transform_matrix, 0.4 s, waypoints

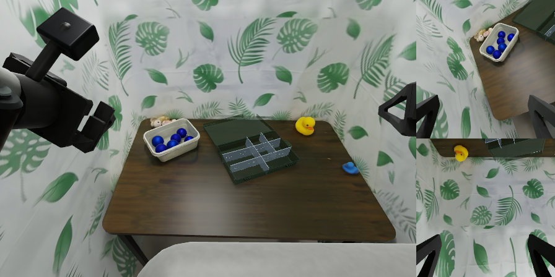R 319 -259 516, 79 -2 -61, 2 100 0, 89. L 327 257 514, 78 0 -63, -32 -86 -39, 89. Base. Camera 62 60 708, 71 0 -71, 1 -100 0
right matrix: -0.614 0.020 0.789 0.319 0.009 1.000 -0.019 -0.259 -0.790 -0.005 -0.614 0.516; gripper: 0.089
left matrix: 0.539 -0.318 0.780 0.327 -0.503 -0.865 -0.005 0.257 0.676 -0.389 -0.626 0.514; gripper: 0.089
base: 0.000 0.000 0.000

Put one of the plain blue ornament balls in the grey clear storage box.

left matrix: 0.539 -0.318 0.780 0.327 -0.502 -0.865 -0.005 0.257 0.676 -0.389 -0.626 0.514
base: 0.019 -0.004 0.001
